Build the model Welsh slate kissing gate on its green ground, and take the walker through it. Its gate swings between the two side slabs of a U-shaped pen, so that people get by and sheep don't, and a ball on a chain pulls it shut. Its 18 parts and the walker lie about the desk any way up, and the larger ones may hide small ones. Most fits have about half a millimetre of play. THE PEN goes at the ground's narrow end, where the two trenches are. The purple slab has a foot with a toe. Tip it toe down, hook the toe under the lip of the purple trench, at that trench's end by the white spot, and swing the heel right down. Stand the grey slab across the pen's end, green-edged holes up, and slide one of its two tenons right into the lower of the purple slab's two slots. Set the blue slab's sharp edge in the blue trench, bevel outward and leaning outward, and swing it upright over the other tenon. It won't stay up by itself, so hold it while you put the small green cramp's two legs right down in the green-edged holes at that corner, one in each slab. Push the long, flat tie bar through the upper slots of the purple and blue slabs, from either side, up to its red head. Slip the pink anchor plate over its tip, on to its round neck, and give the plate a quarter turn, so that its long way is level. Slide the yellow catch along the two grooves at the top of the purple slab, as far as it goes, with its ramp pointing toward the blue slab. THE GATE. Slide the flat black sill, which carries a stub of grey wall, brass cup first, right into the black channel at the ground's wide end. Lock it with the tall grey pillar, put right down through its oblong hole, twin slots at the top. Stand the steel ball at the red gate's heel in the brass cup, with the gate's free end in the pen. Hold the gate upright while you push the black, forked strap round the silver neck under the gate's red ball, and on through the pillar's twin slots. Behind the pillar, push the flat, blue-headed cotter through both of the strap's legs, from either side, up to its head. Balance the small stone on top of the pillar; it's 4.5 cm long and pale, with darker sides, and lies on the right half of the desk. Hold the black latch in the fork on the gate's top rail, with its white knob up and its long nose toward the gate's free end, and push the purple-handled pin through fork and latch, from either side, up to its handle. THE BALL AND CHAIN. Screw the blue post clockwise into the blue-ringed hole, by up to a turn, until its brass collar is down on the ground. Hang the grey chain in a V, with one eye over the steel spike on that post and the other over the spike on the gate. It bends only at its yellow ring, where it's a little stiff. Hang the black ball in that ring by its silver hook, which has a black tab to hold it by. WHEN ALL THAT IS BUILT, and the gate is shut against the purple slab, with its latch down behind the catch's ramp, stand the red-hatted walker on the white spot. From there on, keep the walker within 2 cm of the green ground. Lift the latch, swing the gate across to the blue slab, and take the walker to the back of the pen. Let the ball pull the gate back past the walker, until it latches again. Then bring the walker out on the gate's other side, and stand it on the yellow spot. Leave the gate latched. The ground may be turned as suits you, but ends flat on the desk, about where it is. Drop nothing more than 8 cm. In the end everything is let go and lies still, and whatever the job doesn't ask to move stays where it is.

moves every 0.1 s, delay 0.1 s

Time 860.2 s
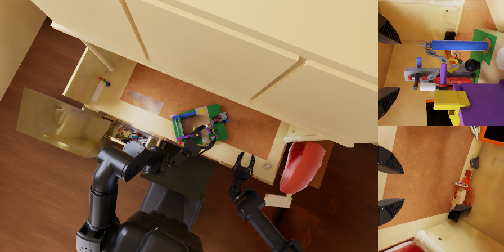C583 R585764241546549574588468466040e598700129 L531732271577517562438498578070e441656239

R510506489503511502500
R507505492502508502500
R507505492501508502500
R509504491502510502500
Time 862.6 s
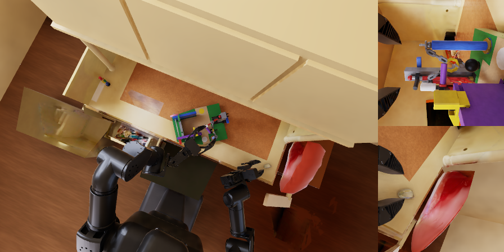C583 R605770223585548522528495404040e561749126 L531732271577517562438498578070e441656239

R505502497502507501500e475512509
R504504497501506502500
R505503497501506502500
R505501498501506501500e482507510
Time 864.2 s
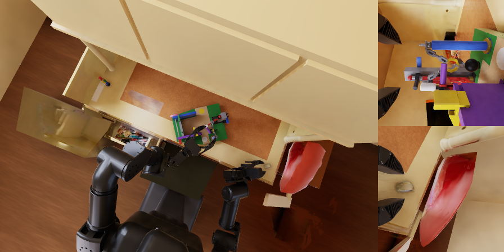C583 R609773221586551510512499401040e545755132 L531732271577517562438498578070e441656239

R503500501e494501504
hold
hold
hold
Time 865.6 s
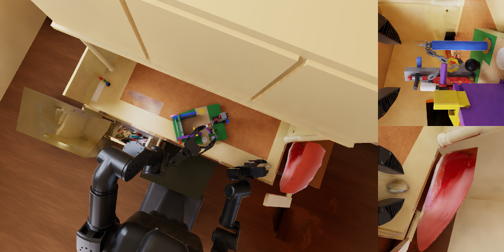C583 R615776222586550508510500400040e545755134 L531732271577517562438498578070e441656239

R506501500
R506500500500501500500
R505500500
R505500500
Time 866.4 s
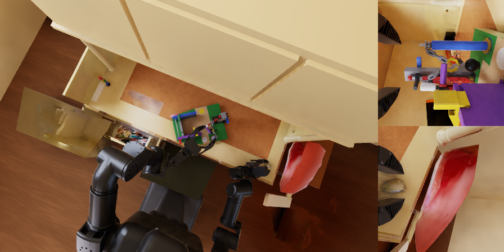C583 R618778222586551508509500400040e546755135 L531732271577517562438498578070e441656239

R503500500
R504500500
R504500500
R504500500
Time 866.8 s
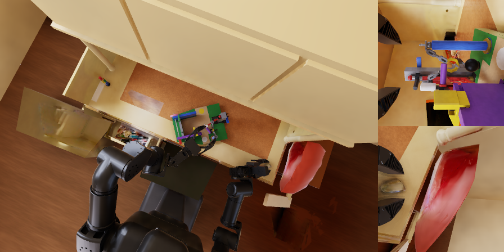C583 R619778223586551508509500400040e546755135 L531732271577517562438498578070e441656239

R503501500
R503500500
R504500500
R504500501
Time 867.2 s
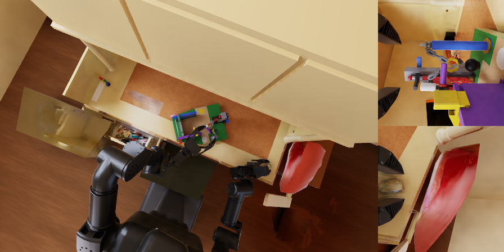C583 R619779223586551508509500400040e546755136 L531732271577517562438498578070e441656239

R503500500
R502499500500501500460
R502499500500501500460
R501499500500500500470
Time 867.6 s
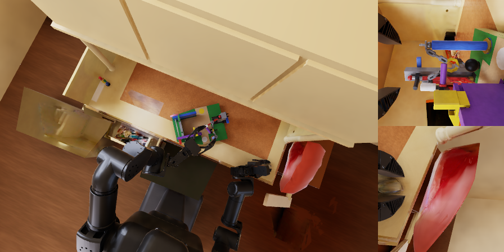C583 R620779223586551507509499400026e547755136 L531732271577517562438498578070e441656239

R500500500500500500479
R500500500500500500479
R500500500500500500479
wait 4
R500494500
R500488500
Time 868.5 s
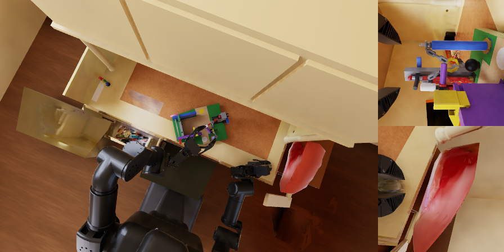C583 R620779223586551507509499400022e547754136 L531732271577517562438498578070e441656239

R501489500
R501488501
R501486500
R501483501
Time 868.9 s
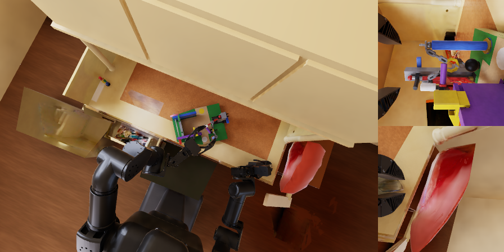C583 R620775223586551507509499400022e548754136 L531732271577517562438498578070e441656239

R501487501
R501487501
R501485500
R501488501
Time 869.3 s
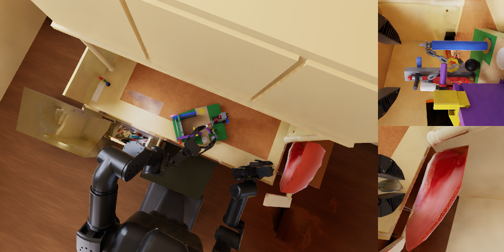C583 R620770223586551507509499400022e549754137 L531732271577517562438498578070e441656239

R501495501
hold
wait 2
R498494503500497500490 L500500501497500498500
R495489505500493500490 L500500503493500497500
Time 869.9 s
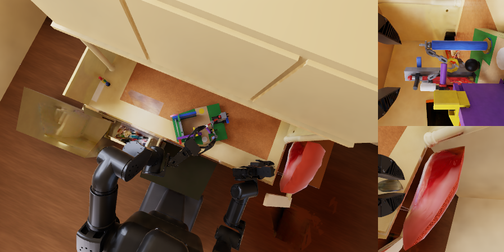C583 R620768223586551508509499400022e549754137 L531732271577517561438499578070e440657240

R496491503501495499490 L500500502495499498500e476509510
R495494503500494499490 L500499501495500497500e472514511
R492494507500491500490 L500499503492500495500
R492491508500490500490e499501494 L500499505492499494500
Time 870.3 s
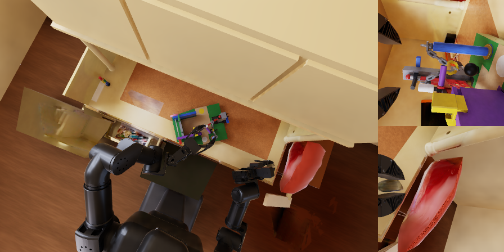C583 R618764225585550516519500402022e551753135 L530732272578519560438509578070e431660243

R493492506500492500490e497501496 L500499502493500495500
R493493505500494500490 L500500503494500496500e481510505
R491493507500493500490 L500499504494500497500e482510504
R491492508500492500490 L500499504494500497500
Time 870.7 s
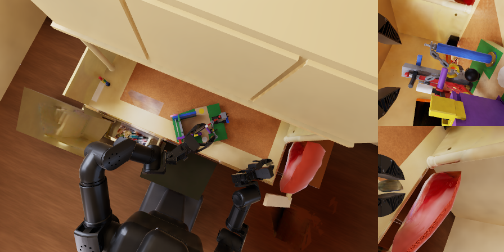C583 R615761228582551526530500405022e552753134 L530732274579520558438520576070e425664245

R491492508500493500490 L500498504494500496500
R491492507500493500490 L500500504494500496500
R494494506500495500490 L499500503496500498500
R495493506500496499490e497501503 L500499503496500498500
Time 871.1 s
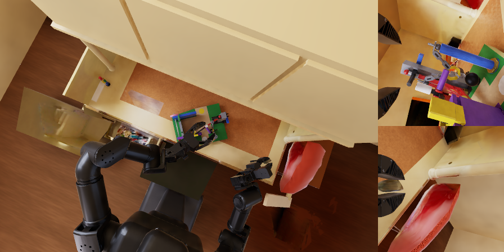C583 R611758231579551534540500408022e553752133 L530732276580521557440529574070e420666246

R492492508501495500490e496501504 L500499504496500497500
R490491509501495500490 L500499504496500497500
R491491509500495500490 L499500504495500497500
R490491510500494500490 L500498504495500497500
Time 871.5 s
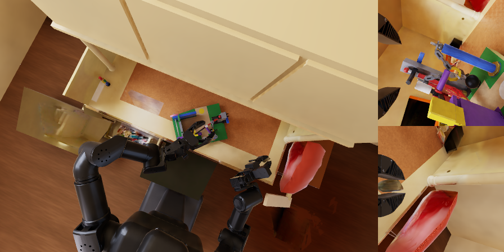C583 R608755234577551540546499411022e553752134 L530732277581521555441536572070e417667246

R491490509501494500490 L499499505496499497500
R491492508501495500490 L500499504496500498500
R491492508500495500490 L500500504496500498500
R490492509500495500490 L500497505496500497500
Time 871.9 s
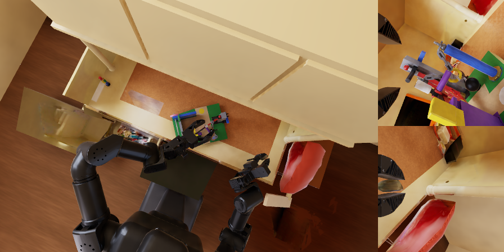C583 R605752238573551546553500415022e555752135 L529731279581522554442543570070e414669246

R491491509500495499490 L499499505496500497500
R490492509500495499490 L499499506496500498500
R491491509500495500490 L500499505496500498500
R490491510500495500490 L500497506496500497500
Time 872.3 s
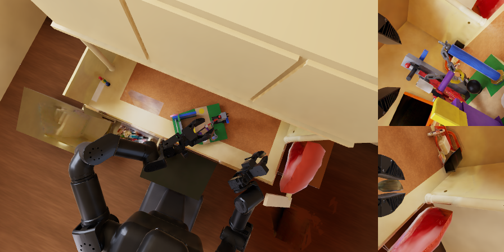C583 R601749241570551551559500419022e556751137 L529731281582522553444549567070e411670246

R491491509501496499490 L499499505496500497500
R491493508501496500490 L499499505497499498500
R491493508500495500490 L500500504497500498500
R491492509500495500490 L500499505496500498500
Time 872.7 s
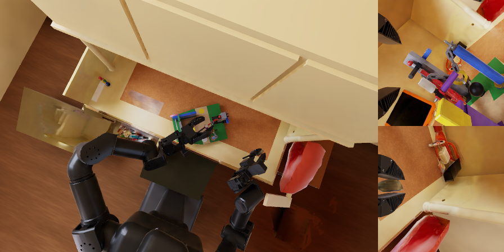C583 R597747245566551555564500423022e557750140 L529731283583522552446554564070e408672246

R491491510500496500490e498499510 L499499506496499498500
R490492510500496500490e497499510 L500497505496500497500
R490493510501496500490 L500499505496500497500
R490494509500496500490 L499499506496500497500
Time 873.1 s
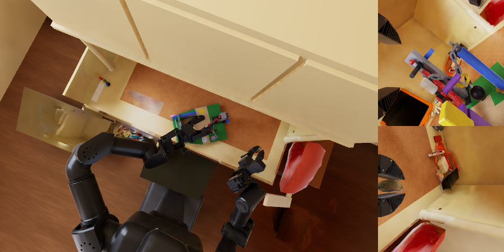C583 R593743248563550559569500427022e557749143 L529730285583522551447560560070e406673246

R489494509500495500490 L500499505496500498500
R491493509500496500490 L499499506497500498500
R491494509500496500490 L500498505497500498500e494506500
R490494509500496500490 L499500506496500498500
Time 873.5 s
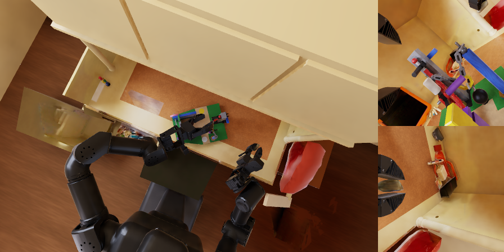C583 R590740252559550563573500432022e557748146 L528730287584522549449564557070e405674246

R489494510500495501490 L499499506496500497500
R489494510500495501490 L499499506496500497500
R490493509500496500490 L500499506496500498500
R489494510500496500490 L500498506496499498500
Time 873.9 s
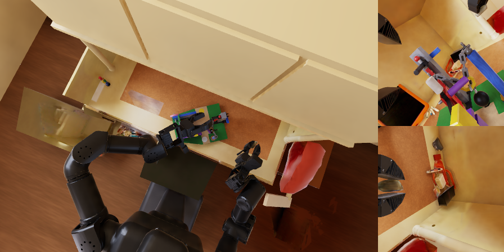C583 R586737255555550567577500437022e558747149 L528730289585522548452570553070e402676246

R489494510500496500490 L499498506496499497500
R490495509500496500490e508494505 L499499505496500497500
R490494509500496500490e510493504 L499499505497500498500
R492494509499496500490 L500498505497500498500
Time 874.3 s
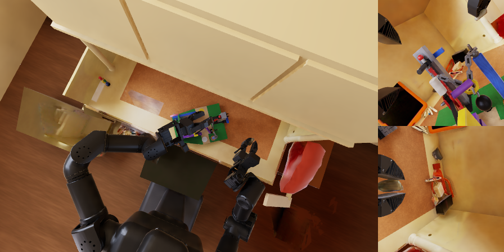C583 R581735259551550570581500441022e560745152 L528729292585522547454574549070e401677245

R491494509500496500490 L500499506496500497500
R491494509500496500490 L499499506496500497500
R489494510500495500490 L499499506496500498500
R489493510500495500490e508492506 L499498506496500498500
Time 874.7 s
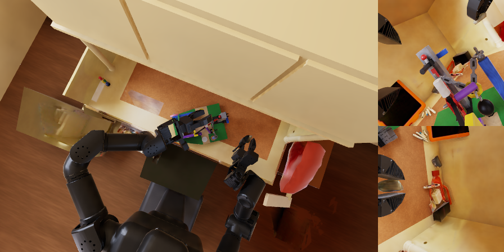C583 R578732262546550573584500446022e562743155 L527729294586522546457578545070e400678245

R489494510500495500490e509491505 L499498506496500497500
R493495508500497500490 L499499505496500498500
R491495508500496500490 L499499505497500498500
R490494509500496500490 L500498506497500497500
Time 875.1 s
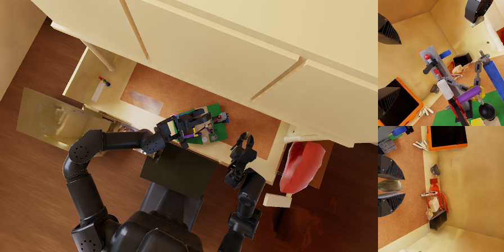C583 R574730266542550576588500452022e564740157 L527729296587521544459582540070e400678245

R489494510500495500490 L499500506496499498500
R488494510500495500490e509490506 L499499505496499498500
R489494510500495500490e510489506 L500498504496500497500
R491495510499495500490 L500499505496500497500
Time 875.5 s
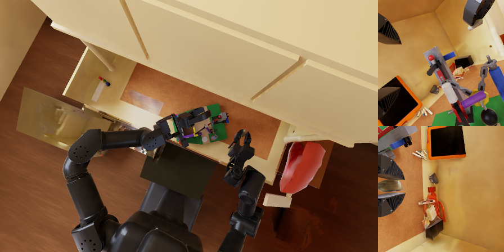C583 R569727270536550579591500458022e566738160 L527728298588521544462586535070e399679245

R490495509499496500490 L499499506496500498500
R491494508500496500490 L499499505496500498500
R489495509500495500490 L499498505496500497500
R490495510500495500490 L500499504496500497500
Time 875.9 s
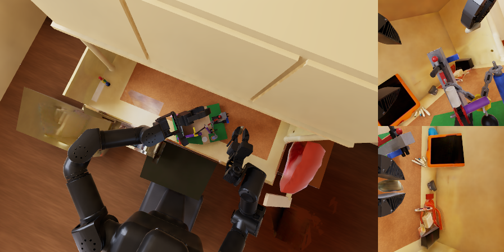C583 R566725273531550580593500464022e567735163 L527728299588520542465589530070e399680245

R489495510500494500490e508489505 L499499505496500498500
R489495510500494500490e509489504 L499499505496500497500
R491495509500495500490 L499498506496499497500e498507500
R490495509500495500490 L499500505495500498500
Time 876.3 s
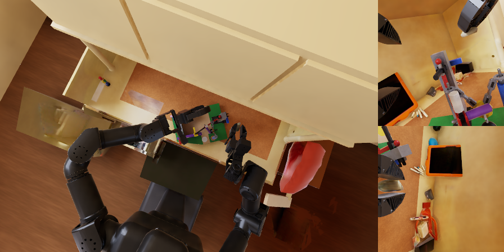C583 R561722277525550583596500472022e569731165 L526728301589519541469592525070e399681245

R490495509500495500490 L500499505495500497500
R490495510500494500490 L499498506496499497500
R489495510500494500490 L500499504495500497500
R490495510500494500490e508487505 L500499504494500496500
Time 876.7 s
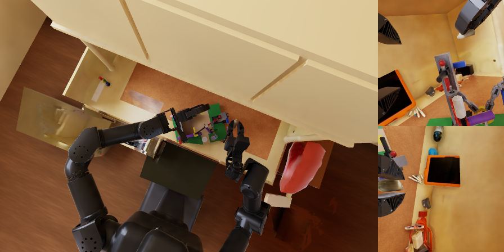C583 R557720280517550585598500480022e570728168 L526727303590519540472594518070e399683245

R489496510500493500490e509486504 L499499505495500496500
R492496509499494499490 L500500504495500497500
R493497508499495499490 L500499504496500498500
R492497508500494500490 L500499502496500497500
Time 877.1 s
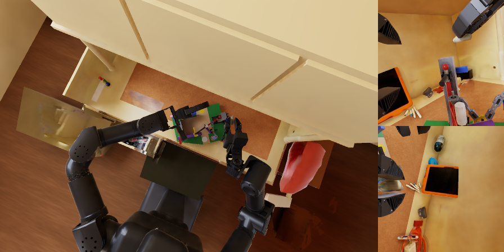C583 R553718284509550586599500489022e573723170 L526727305591518539477597511070e399684245

R492499508500493500490 L501499502495500496500
R494500507500493499490e509488500 L500500502494500497500
R495500506500494499490e510488499 L500499502495500497500
R495499506500495499490 L501499502496500497500
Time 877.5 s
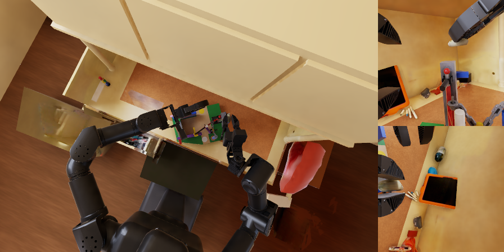C583 R549718287500550586600500500022e575720171 L526727306591516537481598503070e399685245

R496500505500496500490 L500500502497500498500
R497501504500495500490 L501499501498500499500
R498503504500495500490 L501499500498500499500
R498503504500495500490 L501500500498500499500
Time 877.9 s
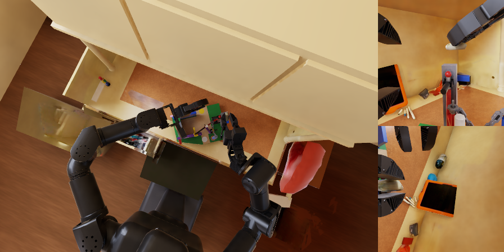C583 R547718289493550586600500507022e577717171 L525727307592515537484599499070e399686245

R497503504499495500490 L501500500498500499500
R498502504500496499490 L501500500498500499500
R499502503500497499490 L501500501498500498500
R499503502500498500490
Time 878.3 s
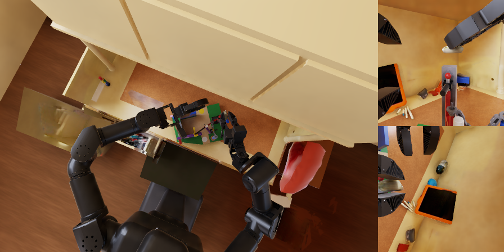C583 R545719290487550586599500514022e578715171 L525727307592515537485599497070e399686245

R500502502
R500503501500499500490
R500504501
R501504501
